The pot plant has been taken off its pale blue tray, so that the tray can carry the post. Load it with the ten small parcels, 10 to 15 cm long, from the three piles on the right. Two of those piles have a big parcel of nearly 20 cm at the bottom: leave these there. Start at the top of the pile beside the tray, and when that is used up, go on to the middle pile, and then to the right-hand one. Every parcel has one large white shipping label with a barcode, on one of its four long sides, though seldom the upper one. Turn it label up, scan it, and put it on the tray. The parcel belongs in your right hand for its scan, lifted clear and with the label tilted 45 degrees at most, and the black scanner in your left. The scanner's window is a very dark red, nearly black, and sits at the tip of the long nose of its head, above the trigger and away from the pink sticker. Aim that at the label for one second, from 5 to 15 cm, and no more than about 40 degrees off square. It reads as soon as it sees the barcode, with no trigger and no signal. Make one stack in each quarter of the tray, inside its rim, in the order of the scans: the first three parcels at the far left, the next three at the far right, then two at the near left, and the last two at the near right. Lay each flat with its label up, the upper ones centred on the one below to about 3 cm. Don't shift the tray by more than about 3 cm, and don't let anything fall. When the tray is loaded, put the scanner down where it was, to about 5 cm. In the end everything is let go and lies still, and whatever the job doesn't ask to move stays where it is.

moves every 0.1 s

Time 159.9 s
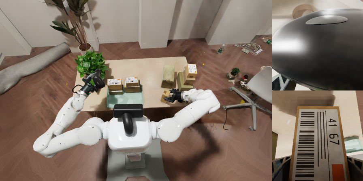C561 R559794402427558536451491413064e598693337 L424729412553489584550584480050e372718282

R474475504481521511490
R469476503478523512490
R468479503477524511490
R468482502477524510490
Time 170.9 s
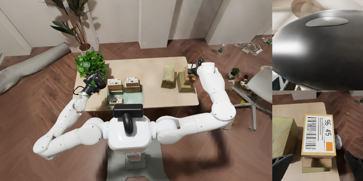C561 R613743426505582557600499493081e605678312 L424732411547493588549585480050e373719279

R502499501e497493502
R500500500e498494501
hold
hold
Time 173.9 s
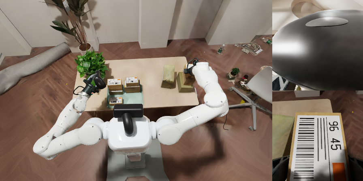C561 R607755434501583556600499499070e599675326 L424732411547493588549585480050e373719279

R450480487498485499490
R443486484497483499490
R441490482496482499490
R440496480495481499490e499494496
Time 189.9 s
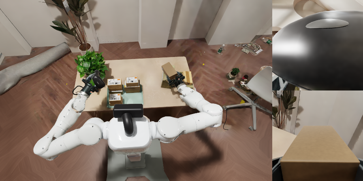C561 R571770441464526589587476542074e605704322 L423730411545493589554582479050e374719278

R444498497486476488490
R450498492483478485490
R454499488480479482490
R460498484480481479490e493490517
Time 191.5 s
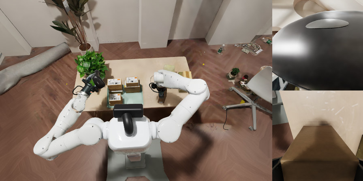C561 R553788401516599498511500599074e585684350 L423730411545493589554582479050e374719278

R501507500
R500503502e495496503
R500501502e496495503
hold
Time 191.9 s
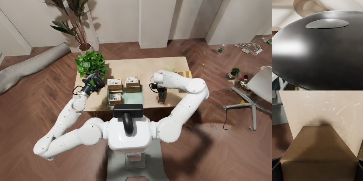C561 R553789401516599498511500599074e584684351 L423730411545493589554582479050e374719278

hold
hold
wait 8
R500501501501499500514
R500501501501499500509
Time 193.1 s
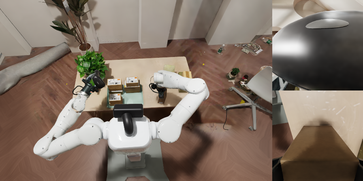C561 R553789401516599498511500599077e584684351 L423730411545493589554582479050e374719278

R500501501500500500507
hold
hold
hold
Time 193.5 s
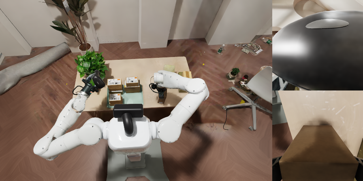C561 R553790401517599498511500599081e584684351 L423730411545493589554582479050e374719278

hold
R499497500
R499494500
R498486501
R497480501
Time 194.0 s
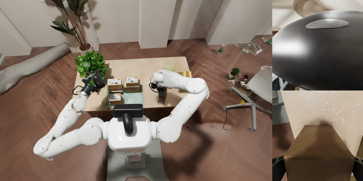C561 R553786401516599498511501599081e584682351 L423730411545493589554582479050e374719278

R497476503501496498500
R497475504502493497500e492477498
R499477507503483494500e488473498
R503479509505475491500
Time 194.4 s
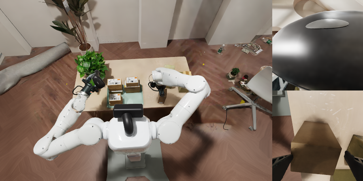C561 R552778403522597504493498600081e581674349 L423730411545493589554582479050e374719278

R505484509507467490500
R506487510508461490500
R509490509510460493500
R511491508512460497500
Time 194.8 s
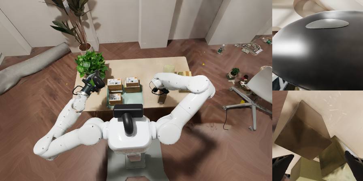C561 R555774408524592532439489578081e584667343 L423730411545493589554582479050e374719278

R514494505512461501500
R514495505512462503500
R516498503511464505500
R517499502511464506500
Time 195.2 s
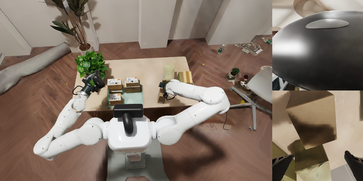C561 R559773410494585552407476527081e596668326 L423730411545493589554582479050e374719278

R518500502511465506500
R520501502511466505500
R520503499512465502500
R520506496513464500500
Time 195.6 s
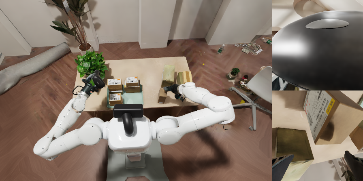C561 R563773410462576554407471476081e602674317 L423730411545493589554582479050e374719278

R517509492515464499500
R517512489516464499500
R512513484517465498500
R510515482519467497500
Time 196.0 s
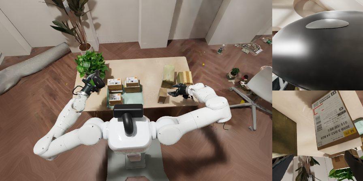C561 R568775406436564543436486425081e604682321 L423730411545493589554582479050e374719278

R506514480518470497500
R504513480516474497500
R501510485511482498500
R501507490507488498500
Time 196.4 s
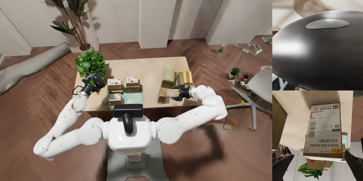C561 R569778399423556531468509406081e603688326 L423730411545493589554582479050e374719278

R500504495503494499500
Re501504498
Re502503497
hold
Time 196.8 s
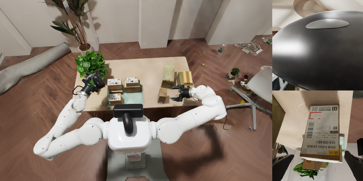C561 R569779398422556528474511404081e603690327 L423730411545493589554582479050e374719278

hold
hold
R496503498500501500500
R492507498500503500500
R489507499
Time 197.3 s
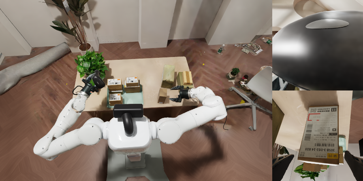C561 R567781398423556530471511405081e603690326 L423730411545493589554582479050e374719278

R489506500
R489507500
R488507501
R491505504
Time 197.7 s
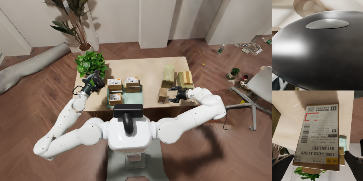C561 R564783398423556531470511405081e603690327 L423730411545493589554582479050e374719278

R495503506e499505504
R499501508e499506503
R501500507
R499502505
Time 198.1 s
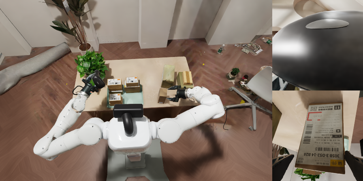C561 R563784400423556530471511405081e602692329 L423730411545493589554582479050e374719278

R496502505500499500500
R493504504499498501500
R492505504498497501500
R492506501497495500500
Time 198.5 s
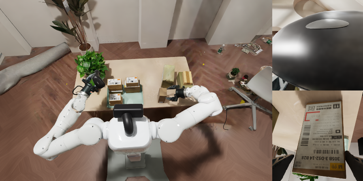C561 R560786401422556526474509404081e600693333 L423730411545493589554582479050e374719278

R492505500497494500500
R494503501498497500500
R497502501
hold
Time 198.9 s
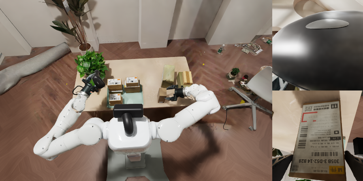C561 R559787402421557522477507403081e598694337 L423730411545493589554582479050e374719278

hold
hold
R497501500499499500500
R495503500498497501500
R490506499497495501500
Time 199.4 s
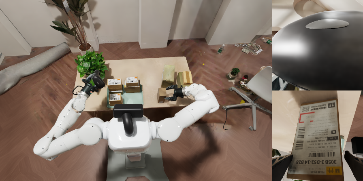C561 R558787402420556520479505402081e597694338 L423730411545493589554582479050e374719278

R487510498496493500500
R489508497496494500500
R492506499497496500500
R497504499499498500460
